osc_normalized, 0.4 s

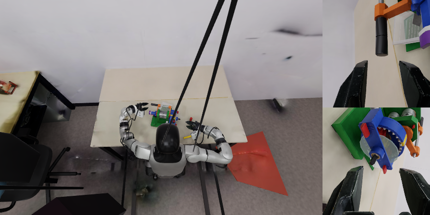R 229 -149 146, 44 77 -46, 36 31 88, 39. L 367 151 172, 49 -80 -35, -49 8 -87, 32. Camera -179 24 1119, 49 2 -87, 1 -100 -1

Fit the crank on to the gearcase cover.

[0.012, -0.016, -0.148, -0.399, -0.111, 0.201, 0.07, 0.000, 0.000, 0.000, 0.000, 0.000, 0.000, 0.22]
